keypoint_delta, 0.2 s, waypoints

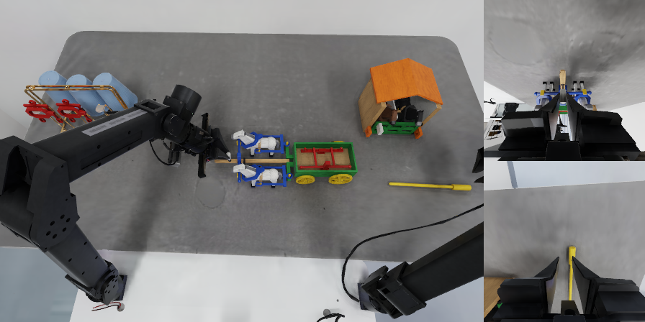R 589 660 265, 7 100 5, -7 6 -100, 23. L -53 640 322, 61 79 0, 1 0 100, 11. Camera 717, -2 90 43, 100 2 0

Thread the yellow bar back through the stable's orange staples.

R494504494488502493488498483 L500501500500499488500499510
